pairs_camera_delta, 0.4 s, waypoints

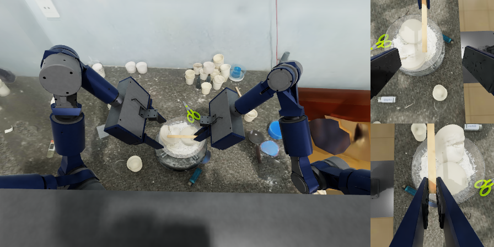R 46 45 593, -50 45 74, 3 -84 54, 8. L -80 29 551, 48 48 73, -2 84 -54, 86. Base. Head 0 57. Camera 713, 2 -54 -84

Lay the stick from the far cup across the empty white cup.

R: position x=-19 y=+8 z=-8 rotation rx=+0.1 ry=-1.1 rz=-0.3 grip=-8 | L: position x=+0 y=+0 z=+0 rotation rx=+0.0 ry=+0.0 rz=-0.1 grip=+1 | base forward=+0 left=+0 turn_left=+0.0 | head pan=+0.0 tilt=-0.1
